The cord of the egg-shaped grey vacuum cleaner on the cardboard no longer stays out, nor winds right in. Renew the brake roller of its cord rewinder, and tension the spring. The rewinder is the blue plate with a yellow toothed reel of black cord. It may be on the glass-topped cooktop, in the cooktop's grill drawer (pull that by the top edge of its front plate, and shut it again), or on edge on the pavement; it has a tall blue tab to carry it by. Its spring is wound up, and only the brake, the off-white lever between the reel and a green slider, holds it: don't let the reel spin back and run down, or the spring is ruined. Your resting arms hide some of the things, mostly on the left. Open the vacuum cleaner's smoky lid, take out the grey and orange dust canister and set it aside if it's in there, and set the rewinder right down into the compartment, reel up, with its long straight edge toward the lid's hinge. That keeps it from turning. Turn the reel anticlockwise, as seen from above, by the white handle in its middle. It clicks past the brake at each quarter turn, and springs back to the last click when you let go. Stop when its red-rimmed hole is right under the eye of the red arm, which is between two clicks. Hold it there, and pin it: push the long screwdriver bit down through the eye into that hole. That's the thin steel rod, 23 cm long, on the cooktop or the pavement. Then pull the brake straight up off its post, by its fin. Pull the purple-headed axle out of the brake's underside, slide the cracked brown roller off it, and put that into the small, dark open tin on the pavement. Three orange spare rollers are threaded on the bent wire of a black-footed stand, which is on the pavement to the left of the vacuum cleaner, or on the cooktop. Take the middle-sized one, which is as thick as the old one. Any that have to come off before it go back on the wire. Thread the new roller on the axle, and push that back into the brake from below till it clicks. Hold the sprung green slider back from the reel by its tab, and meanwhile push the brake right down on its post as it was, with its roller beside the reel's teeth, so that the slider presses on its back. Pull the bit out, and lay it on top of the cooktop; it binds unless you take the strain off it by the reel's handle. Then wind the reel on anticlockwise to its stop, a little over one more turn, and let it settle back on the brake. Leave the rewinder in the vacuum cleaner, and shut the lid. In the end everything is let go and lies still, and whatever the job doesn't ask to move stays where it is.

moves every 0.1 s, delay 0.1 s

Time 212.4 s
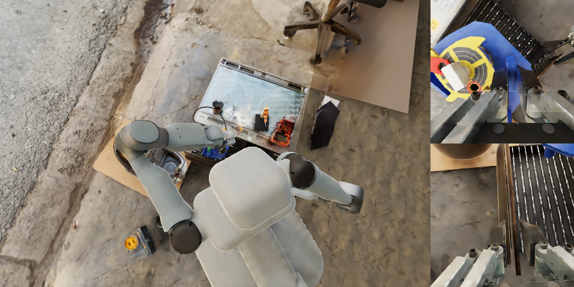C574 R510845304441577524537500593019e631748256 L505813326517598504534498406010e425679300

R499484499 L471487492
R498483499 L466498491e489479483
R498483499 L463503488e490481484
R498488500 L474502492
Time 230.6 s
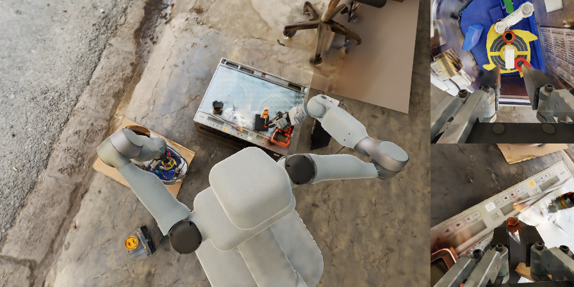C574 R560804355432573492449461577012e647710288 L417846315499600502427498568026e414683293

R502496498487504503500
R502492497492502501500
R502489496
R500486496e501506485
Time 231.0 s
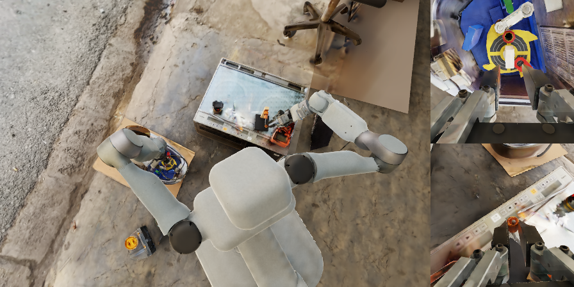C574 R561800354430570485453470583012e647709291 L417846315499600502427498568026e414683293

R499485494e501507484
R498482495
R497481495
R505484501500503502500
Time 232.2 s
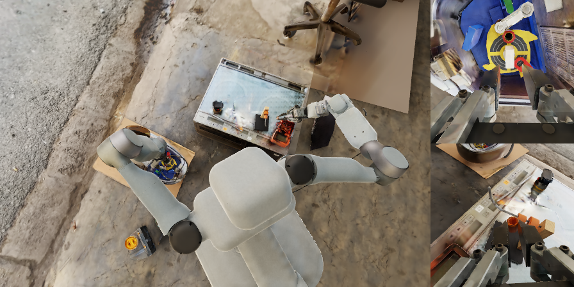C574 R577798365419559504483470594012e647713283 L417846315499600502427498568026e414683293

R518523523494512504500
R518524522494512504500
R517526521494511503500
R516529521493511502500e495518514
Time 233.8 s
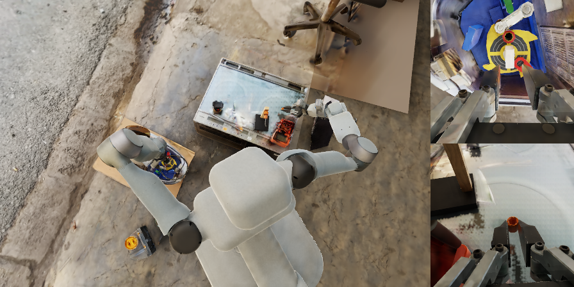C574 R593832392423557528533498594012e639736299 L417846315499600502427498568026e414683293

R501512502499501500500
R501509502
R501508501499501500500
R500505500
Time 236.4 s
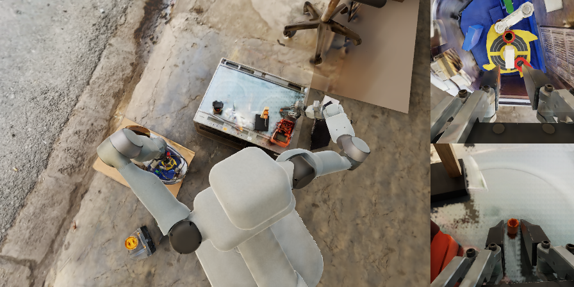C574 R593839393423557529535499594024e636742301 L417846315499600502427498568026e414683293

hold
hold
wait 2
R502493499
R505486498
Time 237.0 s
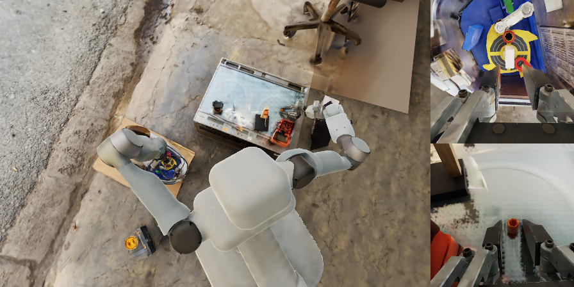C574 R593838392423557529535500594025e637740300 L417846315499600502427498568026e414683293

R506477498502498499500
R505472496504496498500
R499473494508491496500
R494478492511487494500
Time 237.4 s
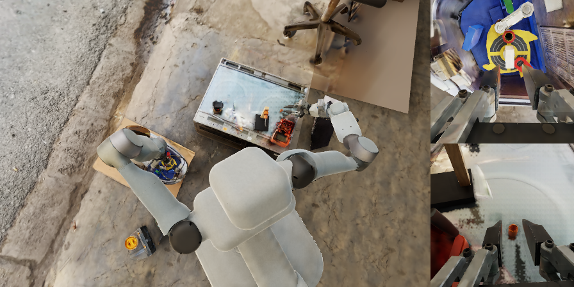C574 R595828391423558527528493596025e641733298 L417846315499600502427498568026e414683293

R491480491513487493500
R490480492513488493500e506490484
R489481490512488492500e505495480
R489480493513489491500
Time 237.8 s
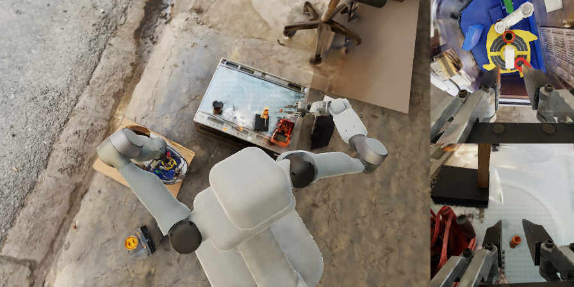C574 R593822387426563524508473596025e644727293 L417846315499600502427498568026e414683293

R488480493513489490500
R488481492513489490500
R487482492513490490500e501503473
R487483491513491490500e499505471
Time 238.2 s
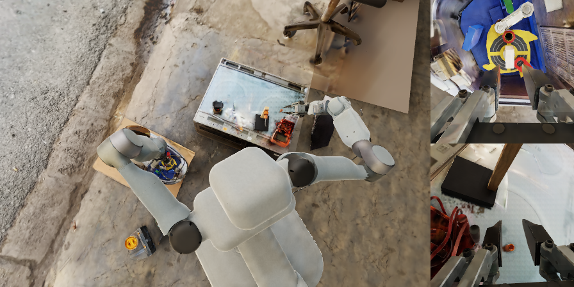C574 R590816384433570525487457589025e645725284 L417846315499600502427498568026e414683293

R486483492514492490505
R486483491514491489505
R485484490513491489500
R484485491514492489500
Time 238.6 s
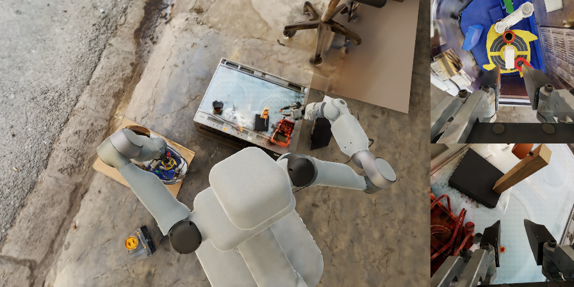C574 R587811381443576531468445577030e644727272 L417846315499600502427498568026e414683293

R484487490514492490500
R484487488514491491500
R484488488515491491500
R483489488515492491500
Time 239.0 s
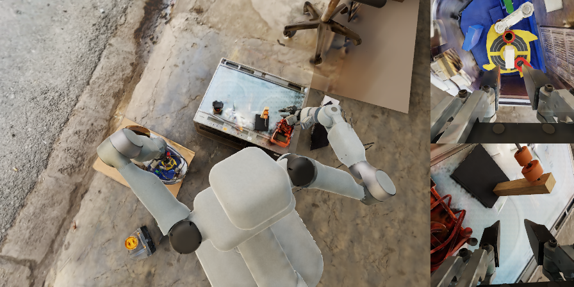C574 R583807377451577541450437559030e642727261 L417846315499600502427498568026e414683293

R482489487515492491500e494494474
R482490486515491492500e495491475
R482493483514491493500
R483494485513492494500
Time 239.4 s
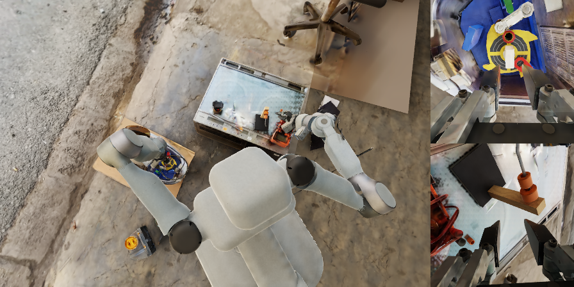C574 R577802372456572554434434535030e639726249 L417846315499600502427498568026e414683293

R486495490508495497500
R489496492507495498500e499489490
R491497493509495497500e500486491
R492499490507496497500
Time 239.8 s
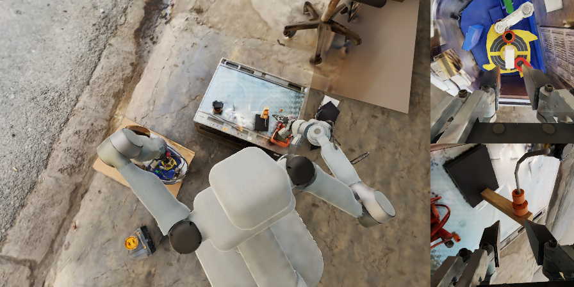C574 R573801369455567559428434522030e636725243 L417846315499600502427498568026e414683293

R492498491505497498500
R494498495504498499500
R494498496503498499500
R495498497504497499500
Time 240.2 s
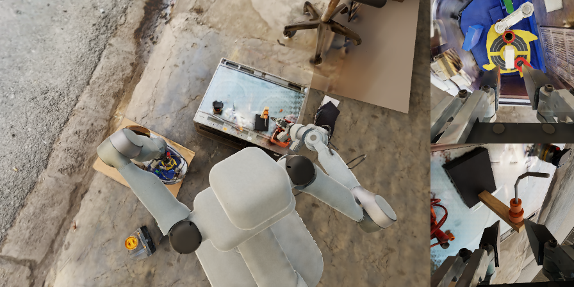C574 R571800367455565561426435516030e635723239 L417846315499600502427498568026e414683293

R494497496505497499500
R495499495505498499500
R495499497503498500500
R497499499
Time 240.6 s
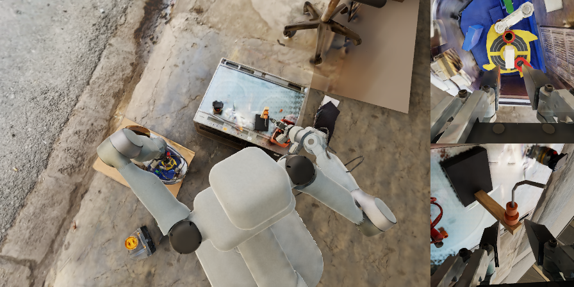C574 R569800365454562563425435509030e634723237 L417846315499600502427498568026e414683293

hold
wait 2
R497503504
R494507507
R492511511500501500500
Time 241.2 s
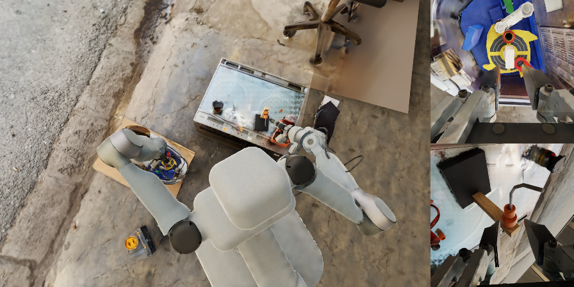C574 R568801367453562563425435509030e634724239 L417846315499600502427498568026e414683293

R492512512
R492510511
R496507507
R496505506
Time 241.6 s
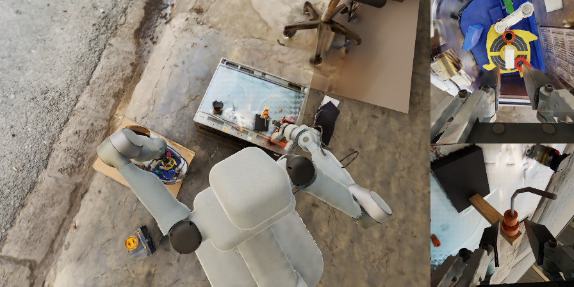C574 R565805370454562563425435509030e636729244 L417846315499600502427498568026e414683293

R497505506
R497505506
R498505505
R498503504
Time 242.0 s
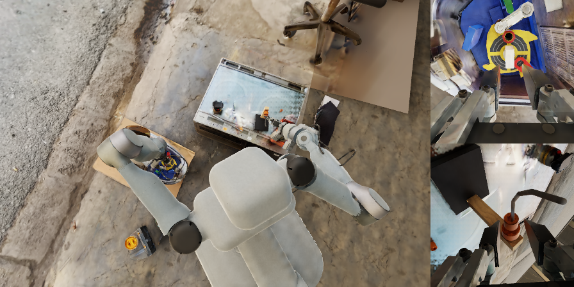C574 R564807372454562563425435509030e636731247 L417846315499600502427498568026e414683293

R498503504
R498504505
R498504505
R499502503500501500495
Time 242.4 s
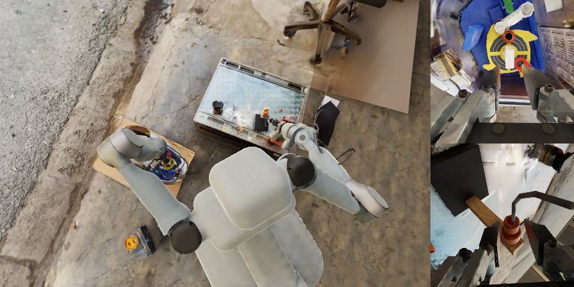C574 R563808374454562563425435509030e636732248 L417846315499600502427498568026e414683293

R500501501500501500495
R500500500500501500494
R500500501500500500494
R499499501500500500494
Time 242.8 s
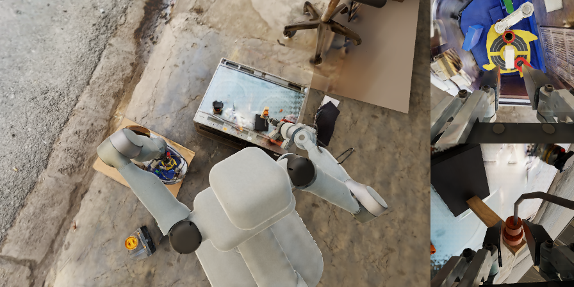C574 R563808374455563563425435510023e636733248 L417846315499600502427498568026e414683293

R499499501500500500494
R500500500500500500494
R500499500500500500494
R500500500500500500494
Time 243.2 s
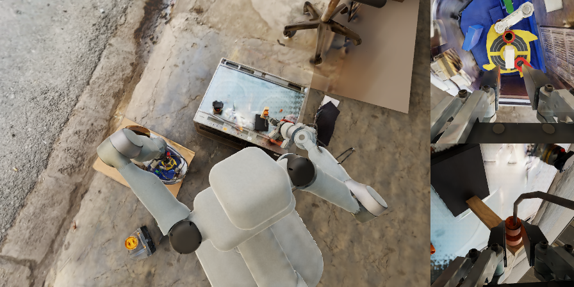C574 R563808374455563563425435510018e636733249 L417846315499600502427498568026e414683293

R500500500500500500495
R500500500500500500495
R500500500500500500507
hold
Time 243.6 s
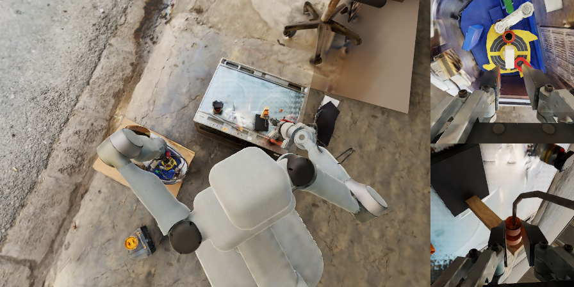C574 R563808374455562563425435510017e636733249 L417846315499600502427498568026e414683293

hold
hold
R500500496
R499500493
R498499486
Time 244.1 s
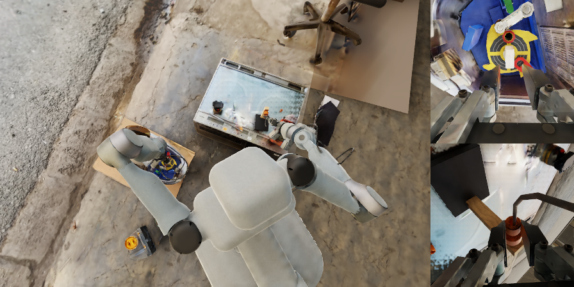C574 R563808373455563564425435510017e636732247 L417846315499600502427498568026e414683293

R497498480
R497499482495500501500
R497500487490500502500
R499498493490499501500
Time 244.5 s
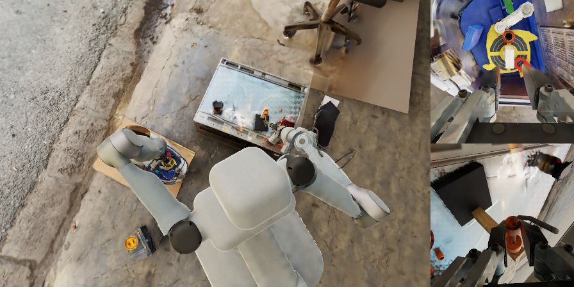C574 R562808365453567557426435517017e636729246 L417846315499600502427498568026e414683293

R500498495490499501500
R500498496489500501500
R500498496489500501500
R500498497490499502500
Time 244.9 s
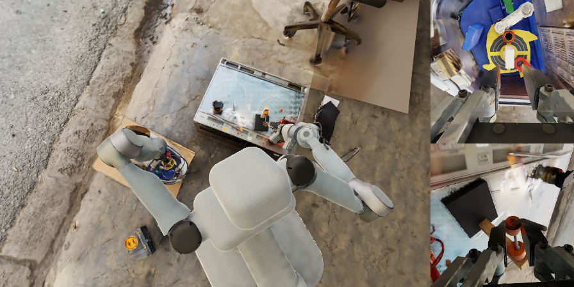C574 R561808363452574547427436526017e639727251 L417846315499600502427498568026e414683293

R501498499490500502500e511488522
R502499499490501502500e512486524
R502499498490500502500
R502499498490500503500
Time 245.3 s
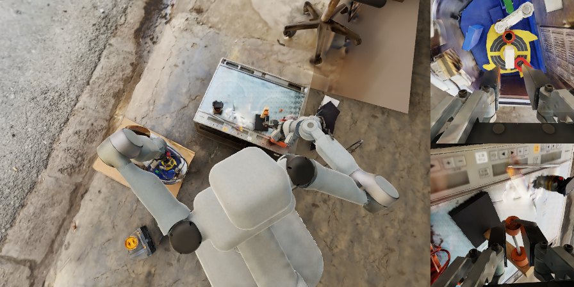C574 R561808361449578535430438536017e643724259 L417846315499600502427498568026e414683293

R502499499490501503500
R502499498489502504500
R502498497489502504500e507484521
R502498497489502504500e507483522
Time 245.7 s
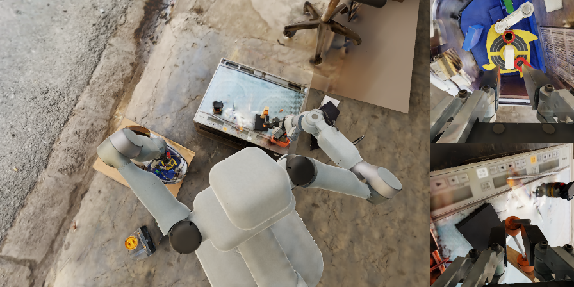C574 R560807360444580523435441548017e645720267 L417846315499600502427498568026e414683293

R502498497488502504500
R502498498488502504500
R502498498488502504500
R502498498488502504500
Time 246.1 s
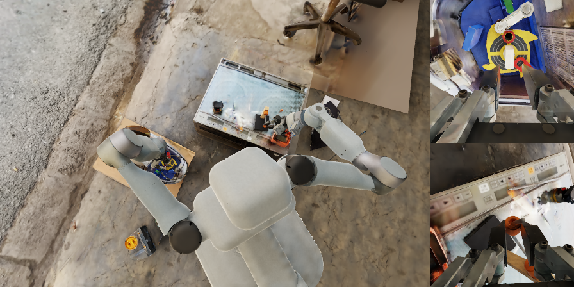C574 R560806358439579511441446560017e647715276 L417846315499600502427498568026e414683293

R502498498488502503500
R502498498487503503500
R502497498487503504500
R502497498487504504500
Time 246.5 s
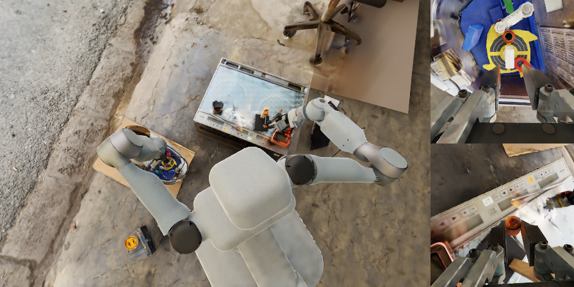C574 R560805356434575497447457573017e647712285 L417846315499600502427498568026e414683293

R502496498486504504500
R502496498486504503500
R502496499487504503500
R502492498493502501500
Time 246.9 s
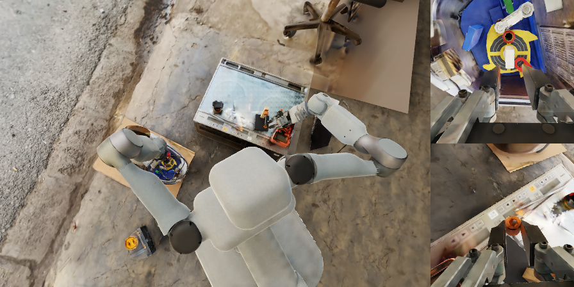C574 R559802354430570487453468582017e647710289 L417846315499600502427498568026e414683293

R502489497
R500491498
R500496499
R500499500
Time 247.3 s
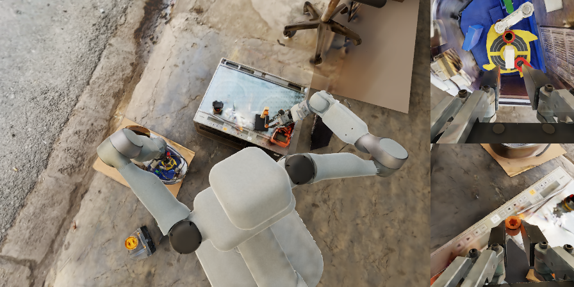C574 R560800354430570486453469583017e647710289 L417846315499600502427498568026e414683293

R500500500
hold
R500494498
R499488496
R499483495
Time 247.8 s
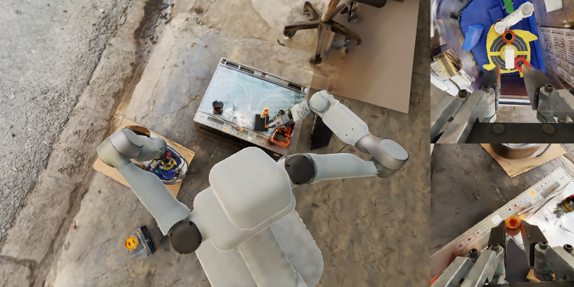C574 R560797353430570486453470583017e647710287 L417846315499600502427498568026e414683293

R499481495
R492486490501499502500
R485491484502499504500
R479500477503498505500
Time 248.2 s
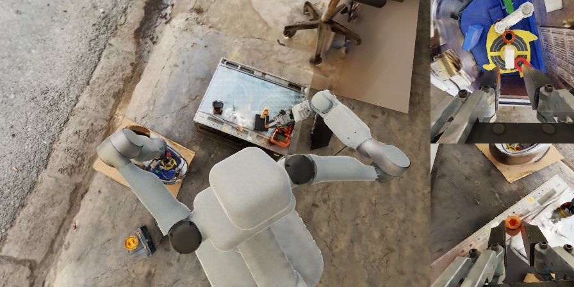C574 R557792349428569487454467582017e648711282 L417846315499600502427498568026e414683293

R475508475504497505500
R473510473504496505500
R481506481502497504500e498511490
R481506482501498504500e498512492
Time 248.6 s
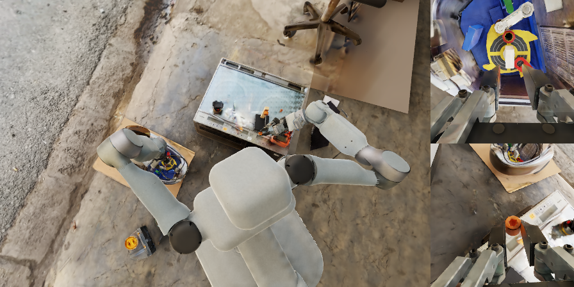C574 R548796340425565488453460578017e647713277 L417846315499600502427498568026e414683293

R477510481502498504500
R472511475502497505500
R481507482501498504500
R481507482501498503500
